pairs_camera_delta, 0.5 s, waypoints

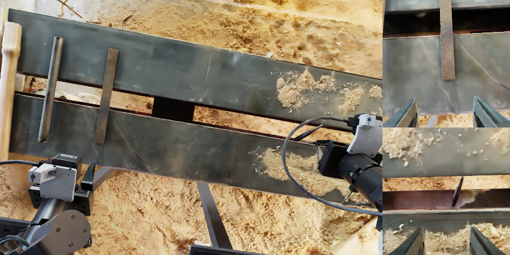R 306 42 566, -1 -34 94, 98 18 8, 40. L -230 78 520, 4 -66 75, 98 18 11, 49. Camera 637, 5 8 -100

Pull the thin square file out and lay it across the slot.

R: position x=+11 y=-7 z=+38 rotation rx=-1.8 ry=-0.1 rz=-0.7 grip=-1 | L: position x=+6 y=-5 z=-15 rotation rx=+2.4 ry=+2.1 rz=-0.3 grip=+1
